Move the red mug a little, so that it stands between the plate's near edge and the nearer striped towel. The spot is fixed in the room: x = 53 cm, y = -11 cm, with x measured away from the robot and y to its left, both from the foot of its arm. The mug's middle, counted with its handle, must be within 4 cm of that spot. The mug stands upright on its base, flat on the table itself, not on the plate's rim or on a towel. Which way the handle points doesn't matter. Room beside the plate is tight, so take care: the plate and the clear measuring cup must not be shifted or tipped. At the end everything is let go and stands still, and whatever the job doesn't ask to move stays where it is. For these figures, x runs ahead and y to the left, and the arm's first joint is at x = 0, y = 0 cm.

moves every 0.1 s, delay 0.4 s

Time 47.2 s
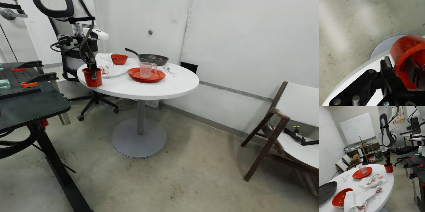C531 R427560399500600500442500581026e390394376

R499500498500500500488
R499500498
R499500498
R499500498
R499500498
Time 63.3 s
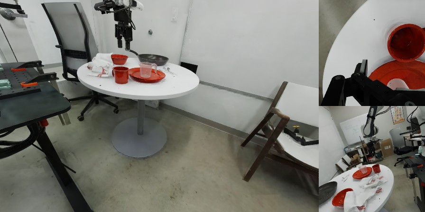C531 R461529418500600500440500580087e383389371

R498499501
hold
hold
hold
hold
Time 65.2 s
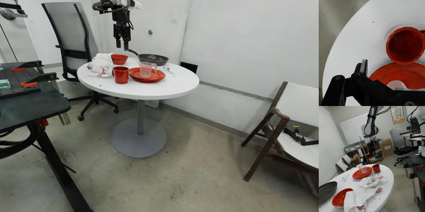C531 R459529417500600500440500580087e382388371

done
